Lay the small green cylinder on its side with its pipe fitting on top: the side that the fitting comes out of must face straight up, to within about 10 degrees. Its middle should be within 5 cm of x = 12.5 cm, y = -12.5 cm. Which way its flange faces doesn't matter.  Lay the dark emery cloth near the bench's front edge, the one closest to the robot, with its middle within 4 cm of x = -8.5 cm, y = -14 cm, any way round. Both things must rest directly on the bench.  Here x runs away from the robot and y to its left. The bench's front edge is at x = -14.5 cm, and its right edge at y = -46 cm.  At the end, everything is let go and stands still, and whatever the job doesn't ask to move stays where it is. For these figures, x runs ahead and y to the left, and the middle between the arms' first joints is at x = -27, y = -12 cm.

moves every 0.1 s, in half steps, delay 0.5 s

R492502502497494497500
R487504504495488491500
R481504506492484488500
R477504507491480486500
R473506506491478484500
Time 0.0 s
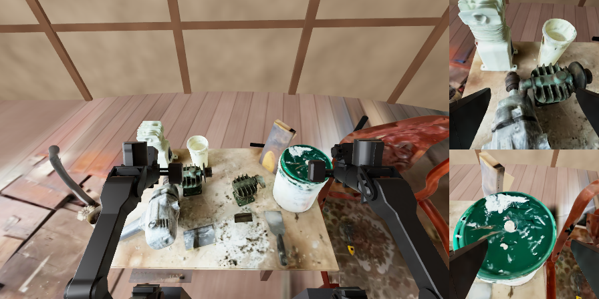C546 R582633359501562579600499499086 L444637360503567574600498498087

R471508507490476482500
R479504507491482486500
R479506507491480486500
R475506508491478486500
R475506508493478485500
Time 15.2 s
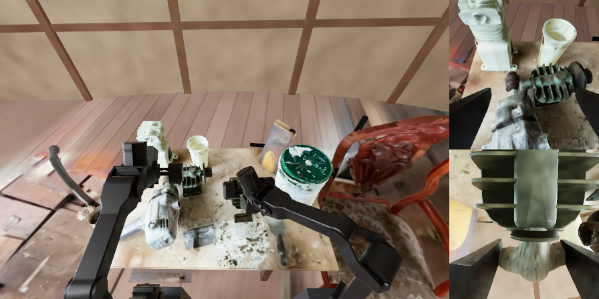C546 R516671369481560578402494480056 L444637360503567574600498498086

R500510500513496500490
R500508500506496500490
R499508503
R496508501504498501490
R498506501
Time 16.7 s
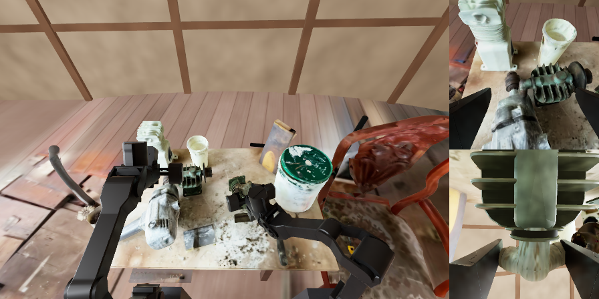C546 R516679370472539588405502469056 L444637360503567574600498498086

R499512498499500498530
R501512497497500499530
R502512499497500497529
R502512499497500497508
R499512498
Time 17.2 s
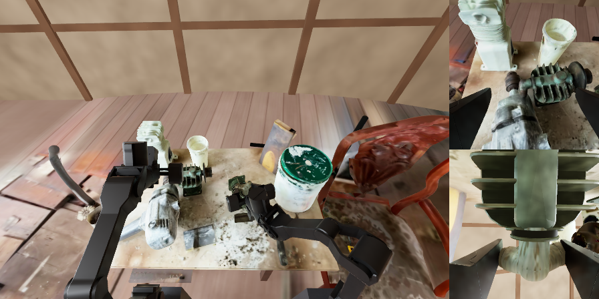C546 R516679370472537588405502469056 L444637360503567574600498498086

R499510498
R502506499
hold
hold
hold
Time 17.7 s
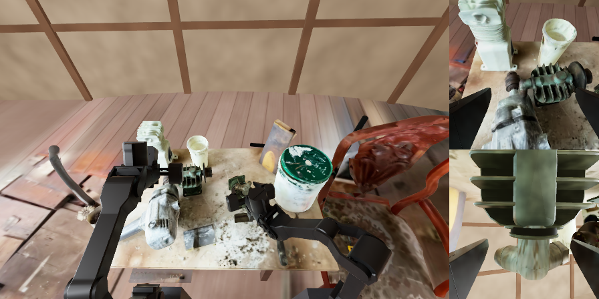C546 R516679370472537589405502469086 L444637360503567574600498498086

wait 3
R503496489498498501500
R505490477494498500500
R509488474491500499500
R509490474489500499500
R508492472489500499500
R508492472489500499500
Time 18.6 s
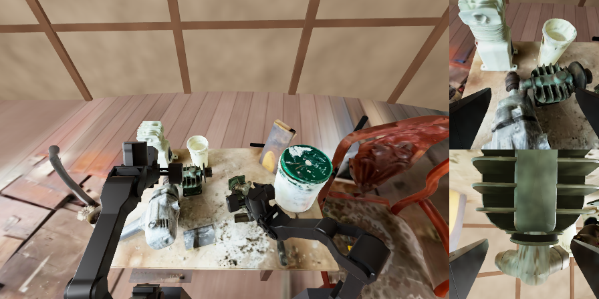C546 R516680370472538588405502469086 L444637360503567574600498498086

R506492473489500499500
R506496471485502498500
R506500471480504498500
R503502470479504498500
R503502482487502500500
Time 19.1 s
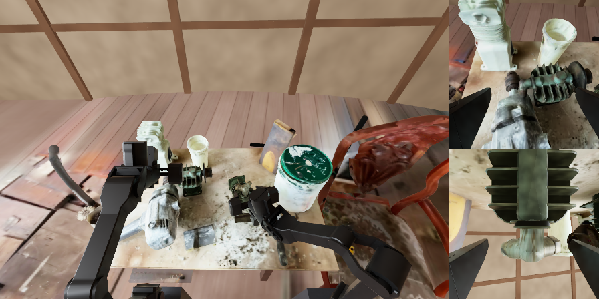C546 R518677363472545585405501469086 L444637360503567574600498498086

R500508485485502498500
R497516482478504496500
R495518483477506495500
R495518485480506496500
R496518487482506495500
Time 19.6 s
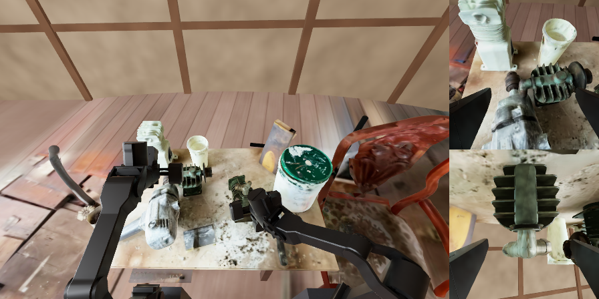C546 R519677356475557578404498471086 L444637360503567574600498498086

R495520485482508495500
R497516490486506496500
R497512490486504496500
R497512490486506496500
R497514490486506496500
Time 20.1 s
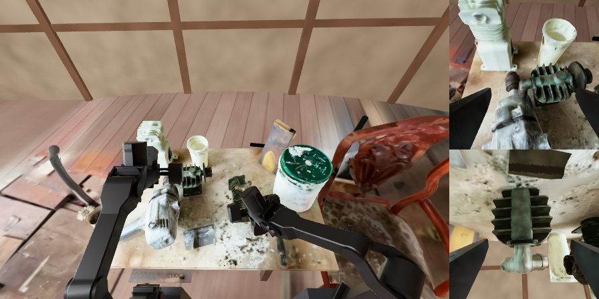C546 R519681352480570568403497475086 L444637360503567574600498498086

R498512492488506495500
R498510492490504495500
R498506494493504498500
R499506496493504498500
R498508494493504498500
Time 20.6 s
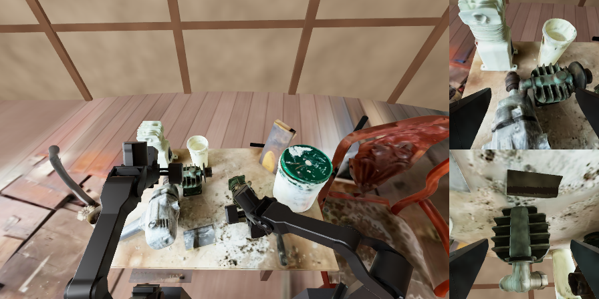C546 R518684349486579559402497481086 L444637360503567574600498498086

R498508494492504496500
R498508494492504496500
R498508494492504496500
R498508494493504498500
R498508494493502498500
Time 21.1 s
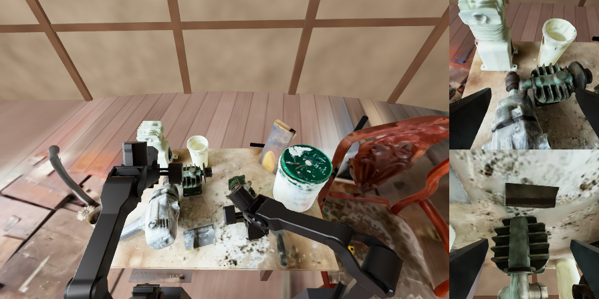C546 R517686347491584554401499484086 L444637360503567574600498498086

R499508496492502496500
R498508494492504496500
R498506494493504498500
R498508494493504498500
R499506496495504497500
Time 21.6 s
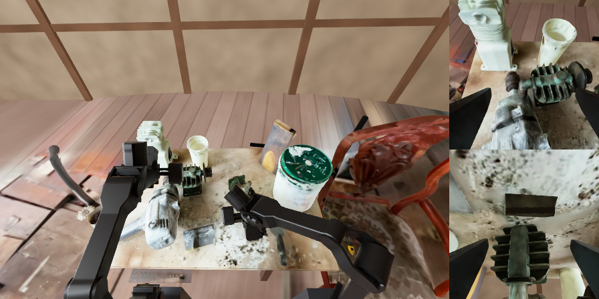C546 R517688346495587549401501487086 L444637360503567574600498498086

hold
hold
hold
hold
hold
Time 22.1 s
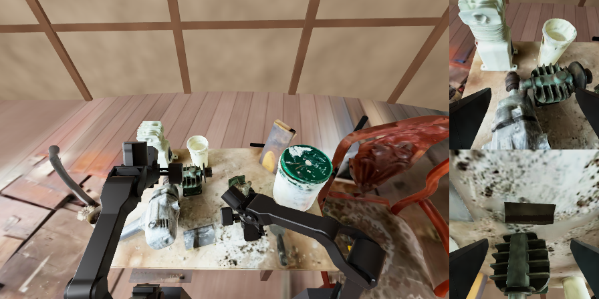C546 R517690344498590543401503490086 L444637360503567574600498498086

R498510507
R497522511
R497528511
R497528509498498501500
R497528509
R497528509
R499526509
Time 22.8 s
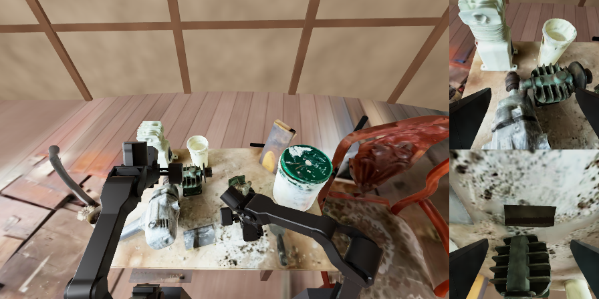C546 R516692345499590543400503491086 L444637360503567574600498498086

R498526507
R499528504
R499520504
R501514502
R500514500
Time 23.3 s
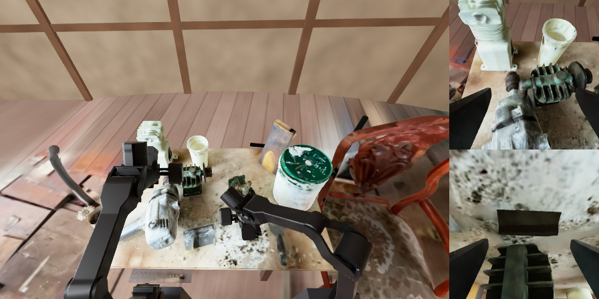C546 R516698347499591542401503490086 L444637360503567574600498498086

R500510500501500502470
R500504500498500501470
R498500501500500500483
R500500500500500500491
R501500497500500500491
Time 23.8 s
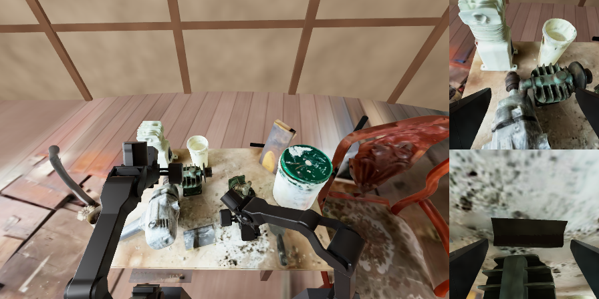C546 R516703348499591542401503490086 L444637360503567574600498498086

R499502498500500500491
R497492497
R496480495
R497472490
R500472487
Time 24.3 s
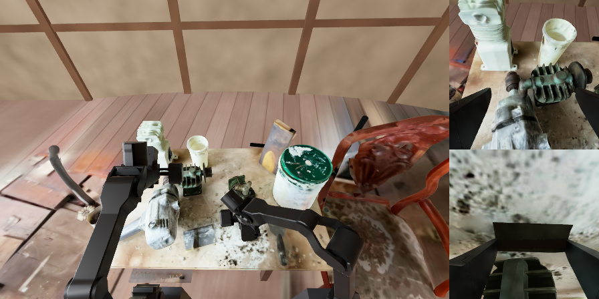C546 R516704349498591542400503491065 L444637360503567574600498498086

R500474487
R502476485
R505476484
R505482488
R503492495
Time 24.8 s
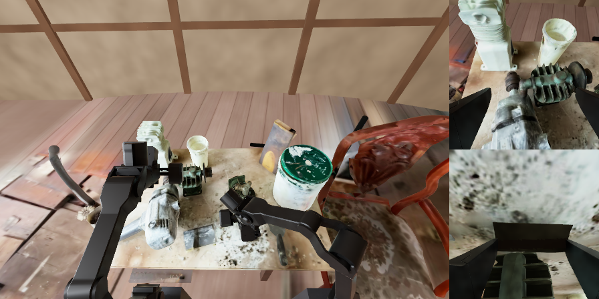C546 R515701347498591542401503490065 L444637360503567574600498498086

hold
hold
hold
R500500487500498500490
R502502474
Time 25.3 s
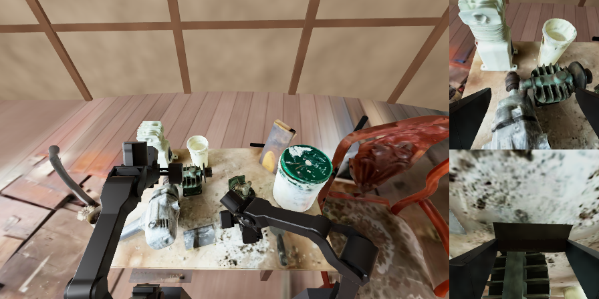C546 R516696344498591542401503490065 L444637360503567574600498498086

R501502470500496500490
R502502474
R502502474
R502502472500498500490
R503502470500496500490
R501502470
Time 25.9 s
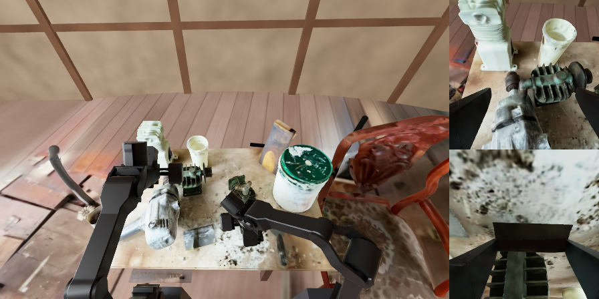C546 R516696341498591542401503489065 L444637360503567574600498498086

R501502470500496500490
R501504470
R503504476
R501502477500496500490
R502504474
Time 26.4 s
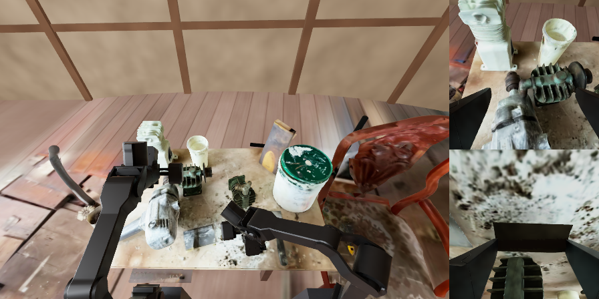C546 R517696334497591542401503486065 L444637360503567574600498498086

R502504472
R502504472500498500490
R501504477
R502504479500496500490
R502504480
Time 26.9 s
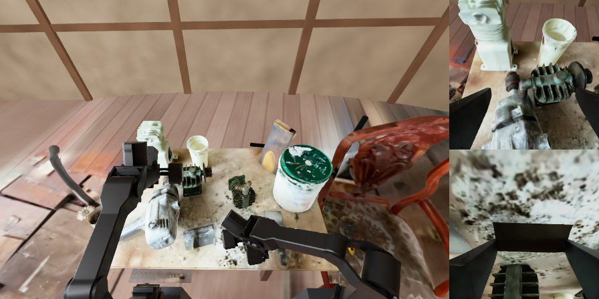C546 R517697327496591542401503484065 L444637360503567574600498498086

R502502485
R500504487
R501506491
R501508489
R501508491500498500490
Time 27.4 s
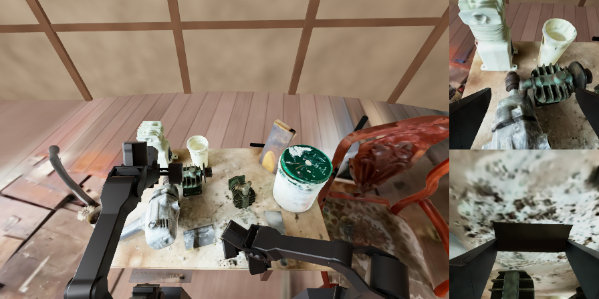C546 R518698321495591542402503482065 L444637360503567574600498498086

R500508492
R500508494
R502506493
R502506493
R500506494
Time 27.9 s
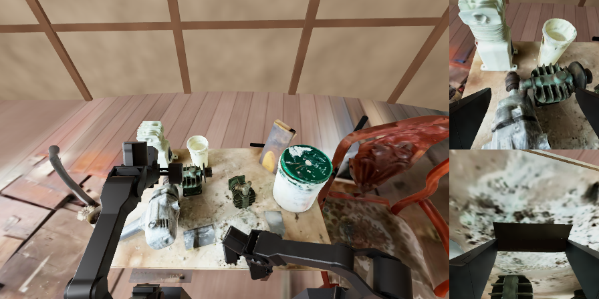C546 R518699318495591542402503481065 L444637360503567574600498498086

R498506494
R499508498
R502510499
R502510499
R502512499
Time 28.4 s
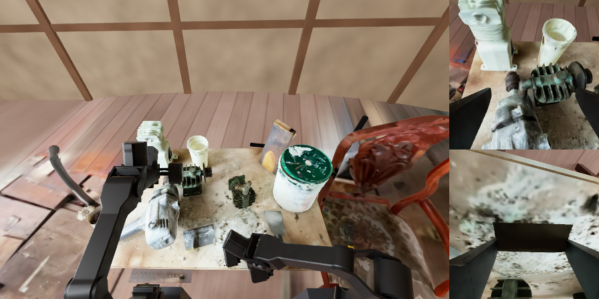C546 R518700316494591542402503480065 L444637360503567574600498498086

R500510500
R500504500
hold
hold
hold
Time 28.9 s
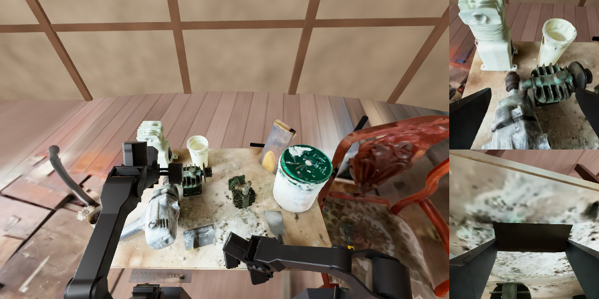C546 R518702316494590542402503480065 L444637360503567574600498498086

R500502500500498500521
R499502498500498500521
R500500500500500500515
hold
hold
hold
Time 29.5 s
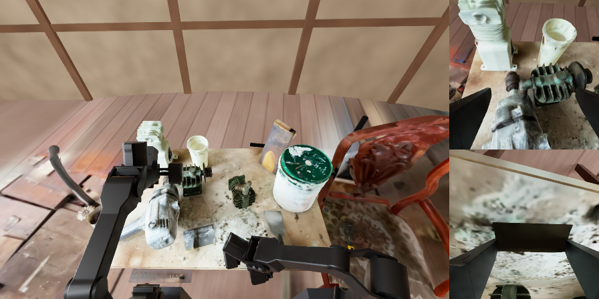C546 R518703316494590542402503480068 L444637360503567574600498498086

hold
R499488498
R501476497
R499476498
R499476496
R500474494
R500470494
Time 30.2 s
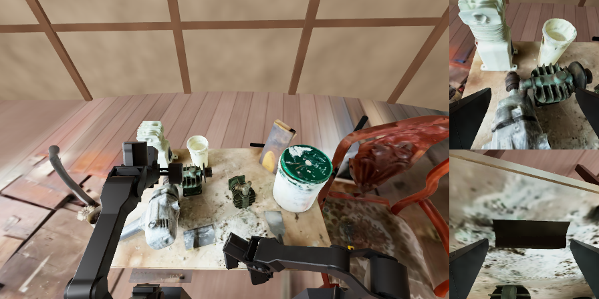C546 R518703316494590542402503480085 L444637360503567574600498498086

R502470493
R500470494
R501480496
R500480494
R500474492
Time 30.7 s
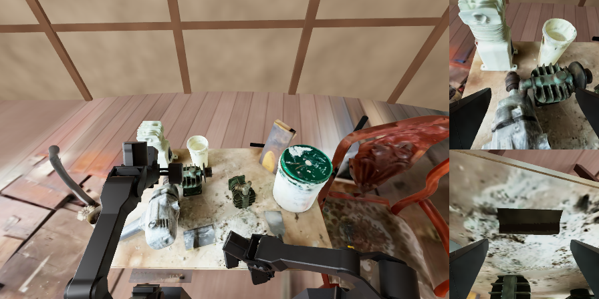C546 R518697315494591542402503480085 L444637360503567574600498498086

R501470491
R501472491
R501470491
R501470491
R501482496
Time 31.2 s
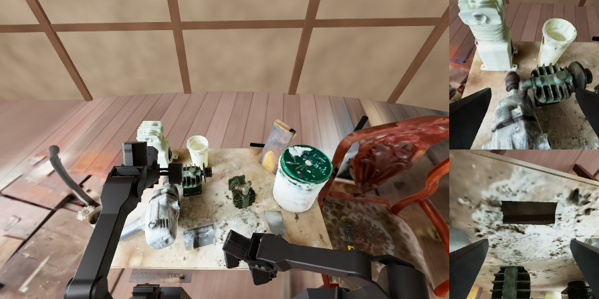C546 R518691313494591542402503480085 L444637360503567574600498498086

R500482494
R501476491
R501470489
R502476493
R501488497
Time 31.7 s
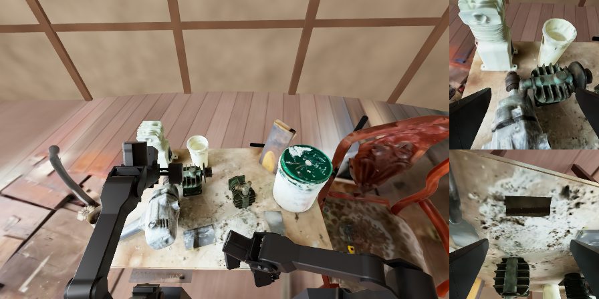C546 R519684311494591542402503480085 L444637360503567574600498498086

hold
hold
hold
hold
hold
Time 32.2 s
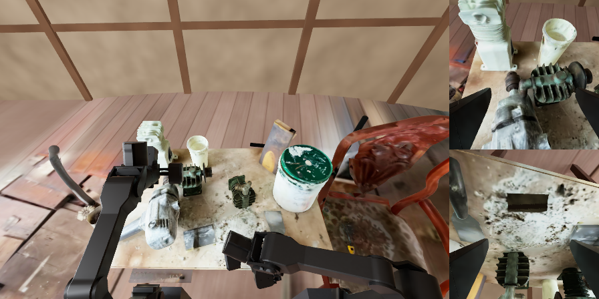C546 R519679309494590542402503480085 L444637360503567574600498498086

hold
hold
hold
hold
hold
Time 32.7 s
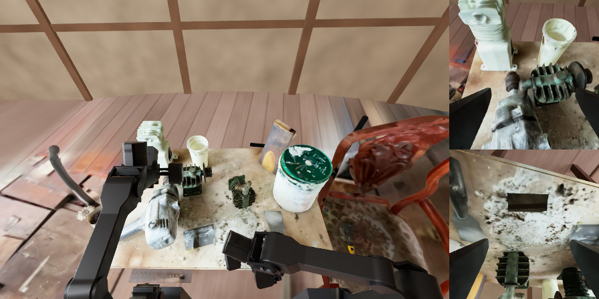C546 R519679309494590542402503480085 L444637360503567574600498498086

hold
hold
hold
hold
hold
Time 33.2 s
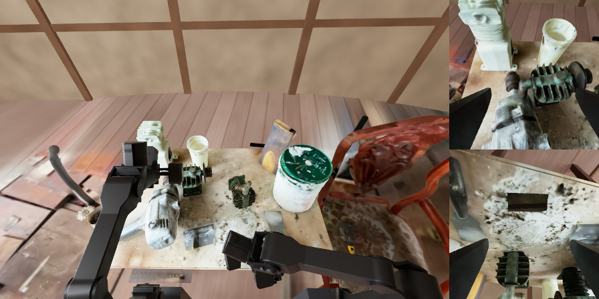C546 R519679309494590542402503480085 L444637360503567574600498498086

done
